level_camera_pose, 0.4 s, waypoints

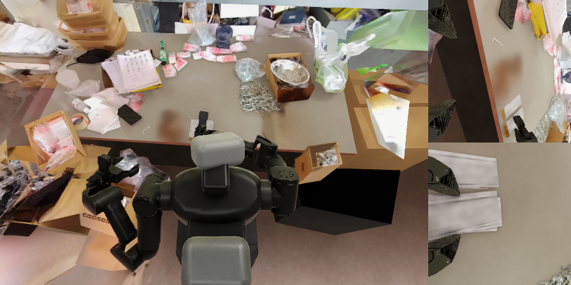R -63 1216 699, 11 81 58, 98 0 -18, 61. L -441 1089 457, 33 58 75, 92 -2 -39, 92. Camera 1231, -1 89 46, 100 1 0
R484804425511581558598500482061 L390772364533558575592498461092

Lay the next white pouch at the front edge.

R484803425511581558598500482055
